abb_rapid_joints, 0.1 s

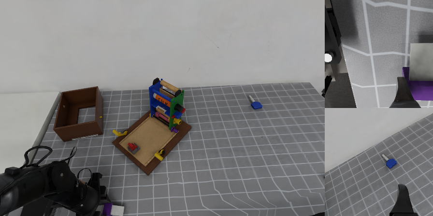R joints 7 48 -45 -27 40 54, 274 -325 315, 81 -18 -56, -39 -87 -29, 40. L joints -13 80 -18 -24 36 -82, 132 218 41, -2 -26 -97, 100 -5 0, 31. Camera 11 38 597, 66 2 -75, 0 -100 -3
T_ROB_R: MoveAbsJ [7.4,48.3,-45.5,-26.6,40.5,53.8], vmax, fine, tool0;
T_ROB_R: g_MoveTo 39.9;
T_ROB_L: MoveAbsJ [-12.8,79.7,-17.8,-24.4,35.9,-82.1], vmax, fine, tool0;
T_ROB_L: g_MoveTo 31.3;

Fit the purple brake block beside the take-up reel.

T_ROB_R: g_MoveTo 40.5;
T_ROB_L: MoveAbsJ [-13.1,74.8,-23.1,-16.6,41.3,-83.5], vmax, fine, tool0;
T_ROB_L: g_MoveTo 0.0;
